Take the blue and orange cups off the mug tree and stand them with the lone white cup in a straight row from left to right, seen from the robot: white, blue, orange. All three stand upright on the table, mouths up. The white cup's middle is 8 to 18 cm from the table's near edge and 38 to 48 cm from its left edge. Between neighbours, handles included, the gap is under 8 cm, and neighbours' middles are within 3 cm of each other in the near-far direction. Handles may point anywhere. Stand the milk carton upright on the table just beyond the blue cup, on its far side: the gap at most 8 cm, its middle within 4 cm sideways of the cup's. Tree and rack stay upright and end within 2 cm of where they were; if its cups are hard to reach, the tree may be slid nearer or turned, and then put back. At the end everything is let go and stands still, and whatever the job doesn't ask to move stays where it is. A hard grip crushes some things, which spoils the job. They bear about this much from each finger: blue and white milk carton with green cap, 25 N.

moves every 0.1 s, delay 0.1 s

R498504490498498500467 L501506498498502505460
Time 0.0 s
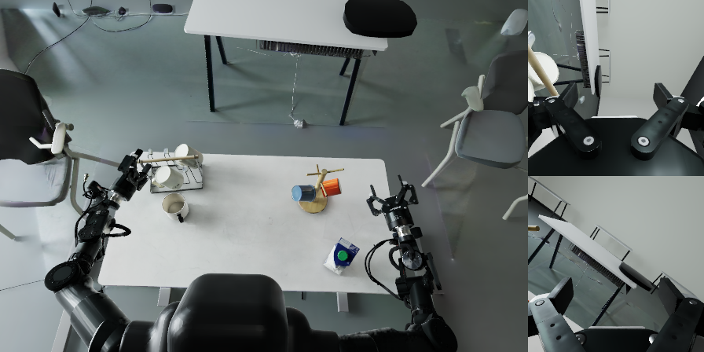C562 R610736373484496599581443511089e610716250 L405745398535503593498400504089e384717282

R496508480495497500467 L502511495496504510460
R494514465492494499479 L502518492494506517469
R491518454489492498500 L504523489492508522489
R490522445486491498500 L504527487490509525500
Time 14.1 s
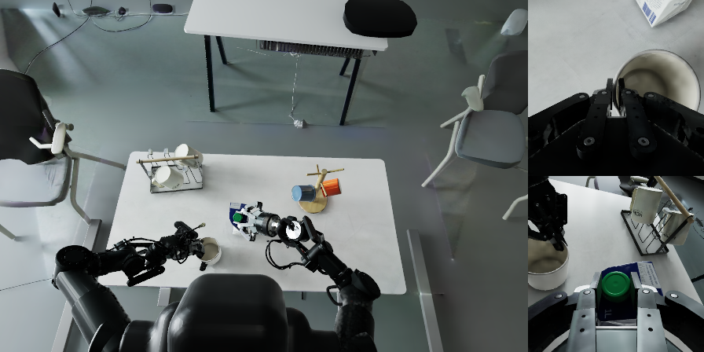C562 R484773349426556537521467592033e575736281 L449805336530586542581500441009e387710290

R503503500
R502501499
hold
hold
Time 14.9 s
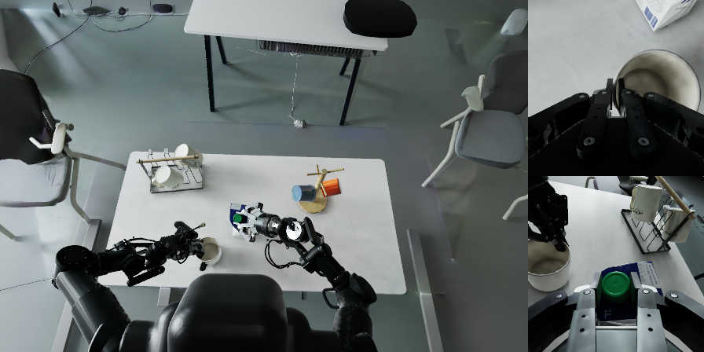C562 R485773349426557536522469593033e573738279 L449806336530586542581500441009e387710290

hold
R500500500500500500540 L500500499500500500538
R500500500500500500540 L500500499500500500538
R500500500500500500540 L500499501500500500526
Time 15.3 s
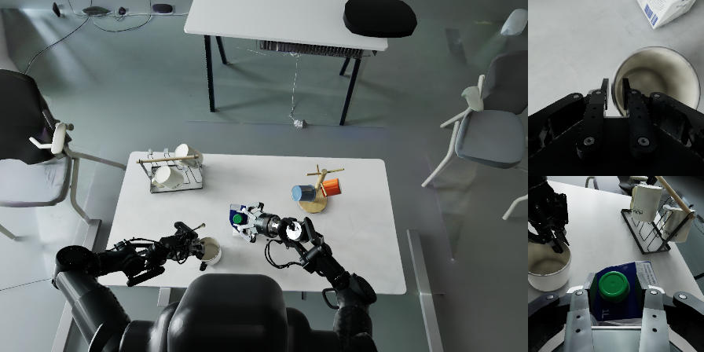C562 R485773349426557537522469593053e573738279 L449806335530586541581500441029e387710290

R500500500500500500525 L501499501500500500508
R500500500500500500513 L501499501
L500499502
L500499501
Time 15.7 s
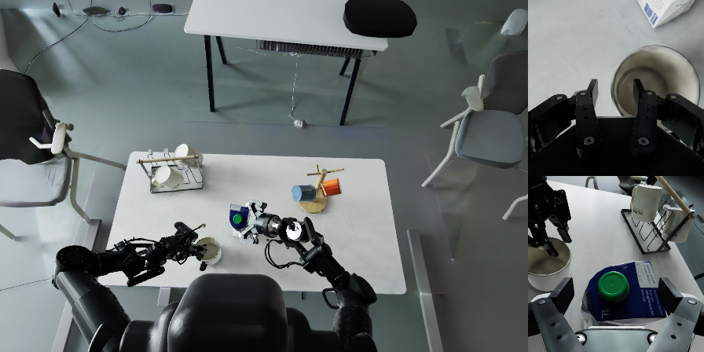C562 R485773349426557537522469593088e574738278 L449806335529586541581500441046e387710290

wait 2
R507493497 L499494499
R513486494 L497489497
R521480492 L495484495
R525477489e534481498 L494481494
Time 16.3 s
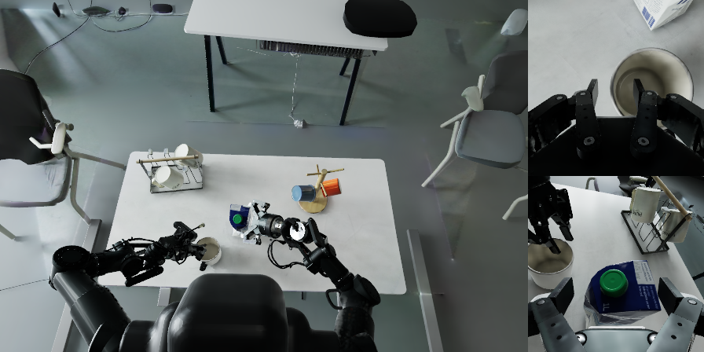C562 R488769347426557536522470593088e577737278 L448803334530586541581500441046e386708289

R528478492501500499500e536476499 L494481494
R531483496503501496500 L494483495
R532495507505503494500 L495487496
R534507517506505492500 L496490497
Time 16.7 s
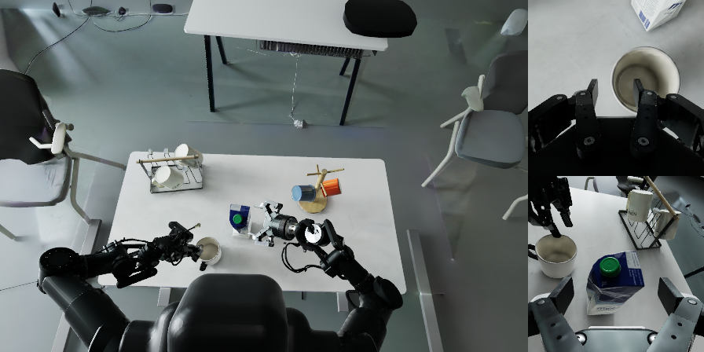C562 R499762344428557538522467592088e589730276 L447796332530586541581500441046e382703287

R543514526508507489500e520479499 L497495499
R550517530509508487500e522476499 L498499500
R557517532510509486500
R556517531510509486500
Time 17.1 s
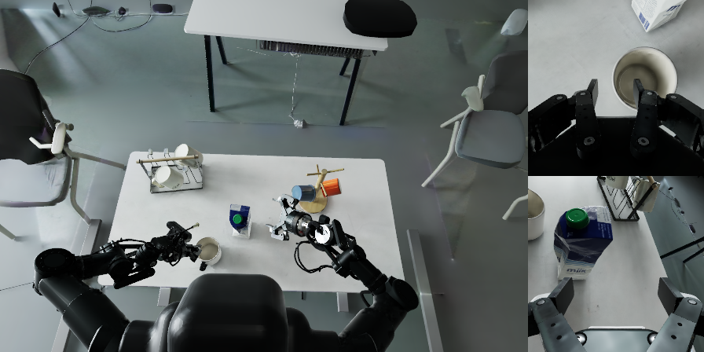C562 R517766355441562552525452584088e596724274 L446794332530586541581500441046e381702286

R555516528509509486500
R553514526509508487500
R545512521508507489500
R538511517506506491500
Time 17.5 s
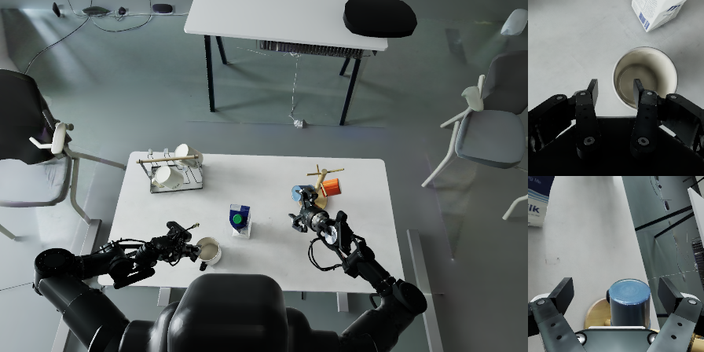C562 R538772366461563567523436573088e599722272 L446794332530586541581500441046e381702286

R527508512504504494500
R521506508502504495500
R511503504501502497500
R505501501
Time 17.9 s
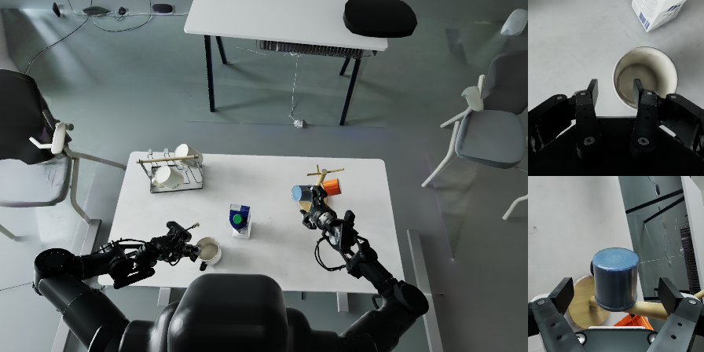C562 R548774370470562572522431569088e600721271 L446794332530586541581500441046e381702286

R503500501
R502501501
hold
hold
hold
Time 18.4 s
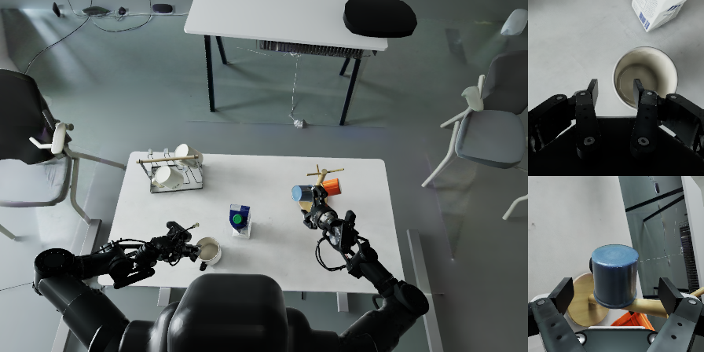C562 R549775370470562572522430569088e599722272 L446794332530586541581500441046e381702286

hold
R497506507
R494512515
R490518520
R489520523
R491516518
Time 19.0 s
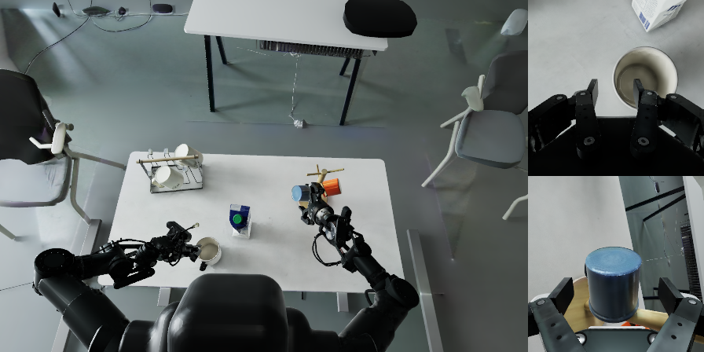C562 R547780377471562573521430568088e595724276 L446794332530586541581500441046e381702286

R493511512
R496505506
R498502502
hold
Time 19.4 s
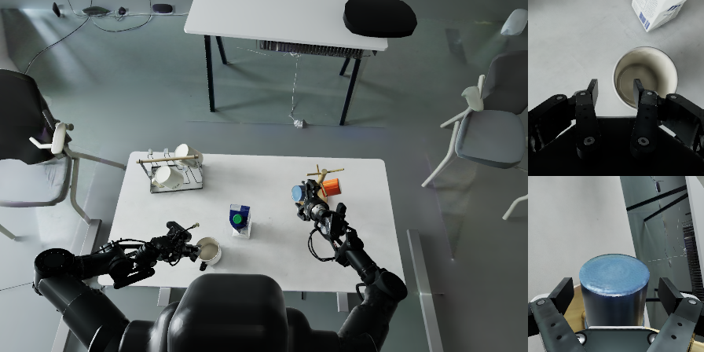C562 R545784381471562573522430568088e590726280 L446794332530586541581500441046e381702286

hold
hold
hold
R499500500500500500460
R500500500500500500460
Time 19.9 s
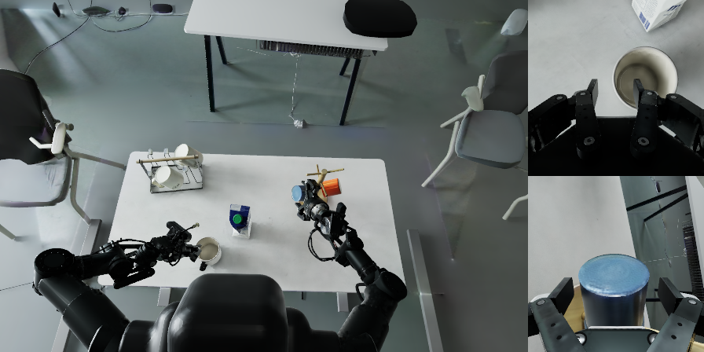C562 R545784381471562573522430568082e590726280 L446794332530586541581500441046e381702286

R500500500500500500460
R500499500500500500460
R500499500500500500460
R500499500500500500460
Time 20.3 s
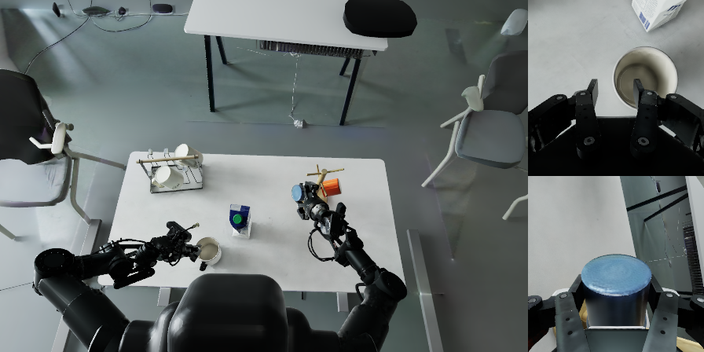C562 R544784381471562572521430569064e590726280 L446794332530586541581500441046e381702286

hold
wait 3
R495490498 L504497503500501499540
R489481496 L509494506499501497540
R478474494 L515490511499502495530
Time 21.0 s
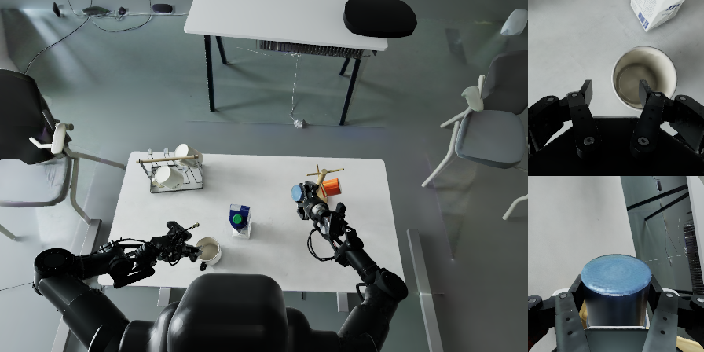C562 R543782380471563572521431569064e590725280 L447794332531586540580499441068e382701286

R472472492 L519487513499503493511
R468474489503496498490 L524483517499504492500
R467476489505493494490 L527480519499504491500
R473486488510486485490 L530477520498505490500
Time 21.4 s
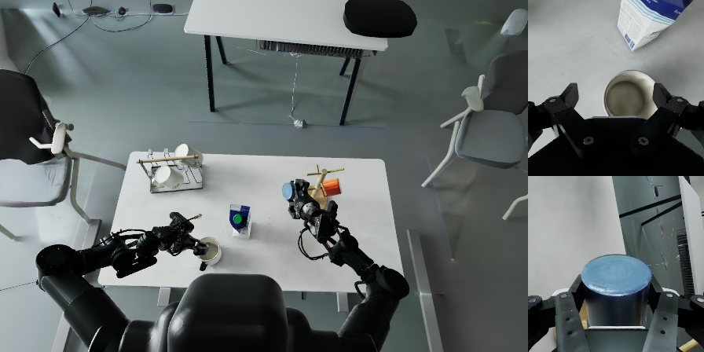C562 R533771377471562573517428568064e591723282 L454789337541584536577489437088e383700289

R477491490515481478490 L531475520498505490500
R484495490517479474490 L532473521498505489500
R486493491518478473490 L532473519498505489500
R488493491518478472490 L531472518498504490500
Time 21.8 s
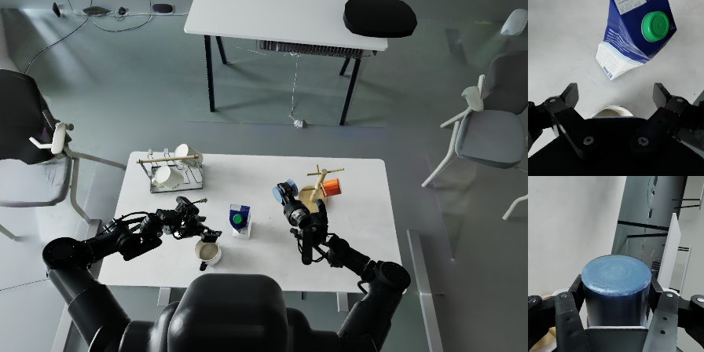C562 R524767373470555578474417549064e591718285 L467779344556578529570475433088e387699293

R489493491518478472490e502488504 L532471516498505489500
R490493490519478472490e502489503 L532471516498505489500
R491495489518479473490 L531471515498504490500
R490494489518479472490 L533470513498504490500
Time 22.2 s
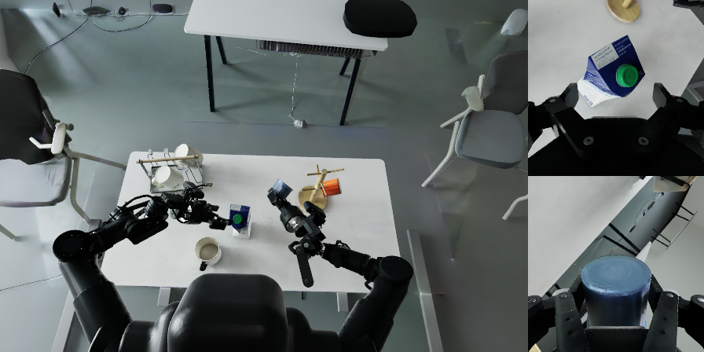C562 R520764370466546582430429511064e592711287 L479768350568570522561463430088e393699298

R491493490519479472490 L533470512498505490500
R490494489519479472490 L531472510498505490500
R491494488519480472490 L529473509498504491500
R491494487519480473490e500488503 L526476507498503492500
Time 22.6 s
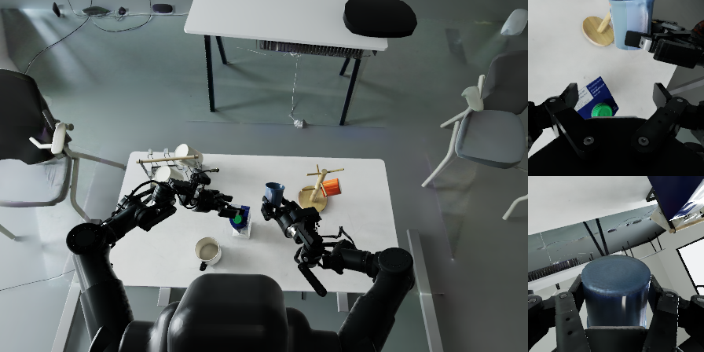C562 R515761365458539582410467470064e592704290 L490756355579560515550452428088e400699303

R492494488519480473490e501490502 L524478505498503493500
R495497490516484477490 L519482503499503494500
R495497491514487482490 L517484503499502495500
R497498493510491487490 L513488503499501497500
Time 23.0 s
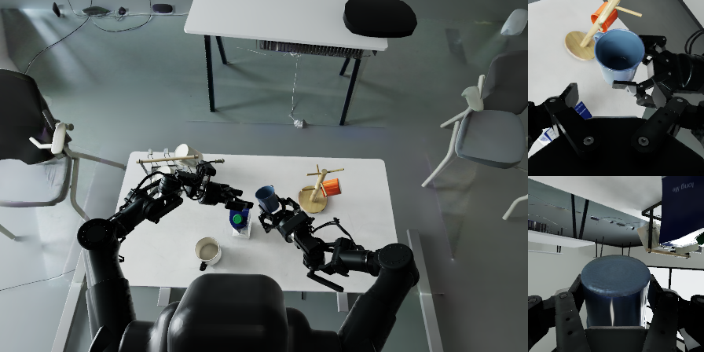C562 R511758360450535579418511443064e591699292 L498749356584553510543446428088e405699306

R498498495506494491490 L511490501500501497500
R499499498503497495490 L507494500
Re503504498 L504497500
Re503505497 L502498500
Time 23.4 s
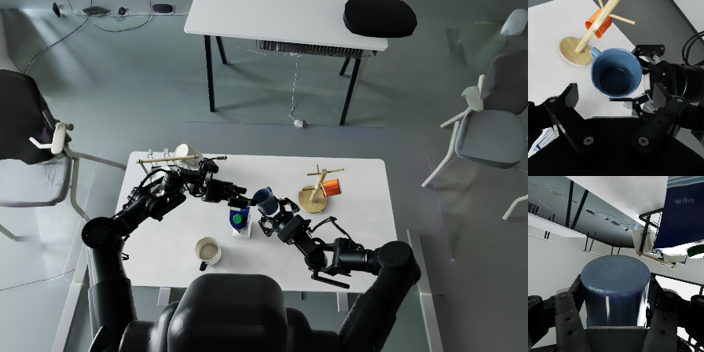C562 R510758358448535578425525439064e591697292 L501746357586551510541444428088e408699307

L502498499
L502498499
L502498500
L502498500
hold
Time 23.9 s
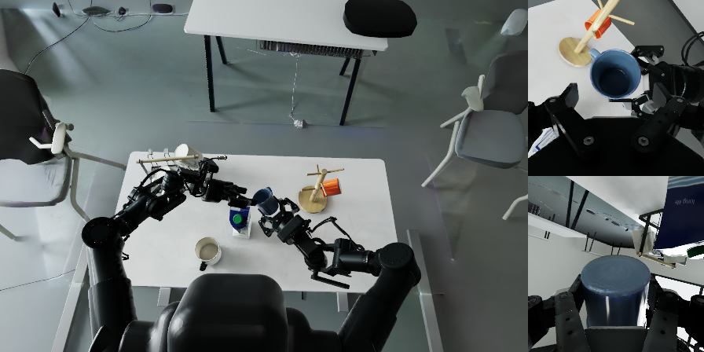C562 R510758358448535578425525439064e591698292 L501746357586551509541444428088e408699307

hold
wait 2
L507504501
L514509501
L520513501
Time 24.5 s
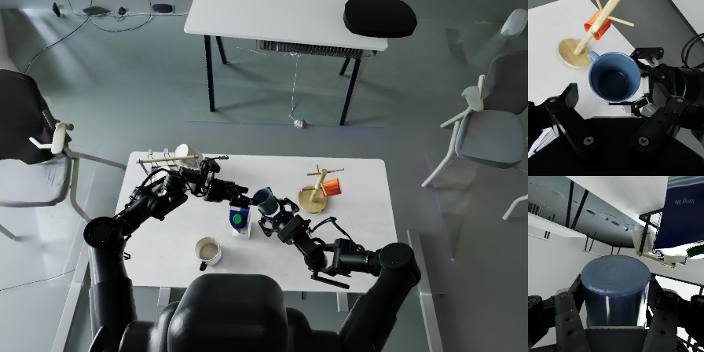C562 R510758358448535578425525439064e592698292 L503746358586550510541444428088e409699307

L522515501
L518513500
L514511500
L507507500
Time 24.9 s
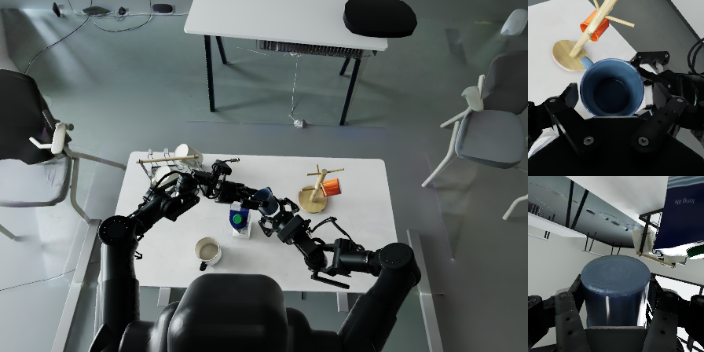C562 R510758358448535578425525439064e592698292 L511751358586550510540444428088e416702309

L502504499
L499502500
L499502500
L499502500
L499502500
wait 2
L500501500500500500460
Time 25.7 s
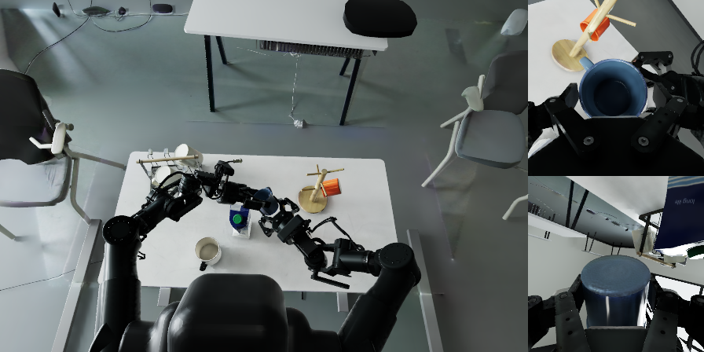C562 R510758358448535578425525439064e592698292 L512752358586550510541444428088e417703309

L500500500500500500460
L500500500500500500460
L501499498499501500460
L501499499499501500460
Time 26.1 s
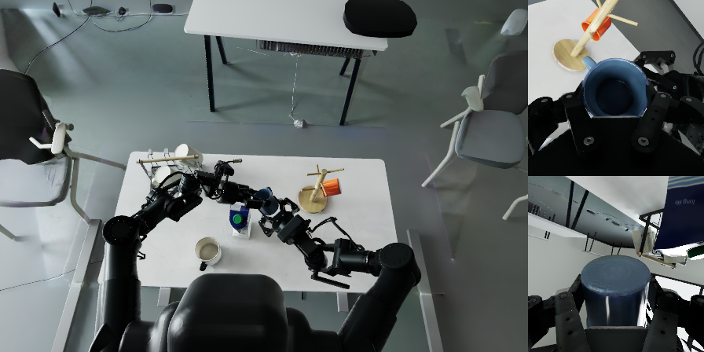C562 R510758358448535578425525439064e592698292 L512752359586551510541444428067e418703309

L501499499500500500460
L501499499
hold
hold
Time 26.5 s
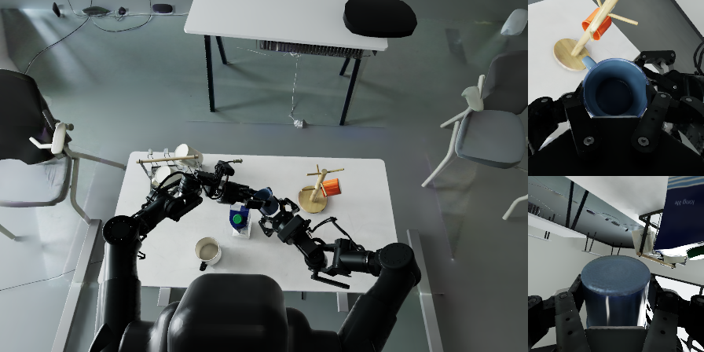C562 R510758358448535578425525439064e592698292 L512752358585551510541445428067e418703309

hold
hold
R500499501500500500526
R500499500500500500526
R500500500500500500521
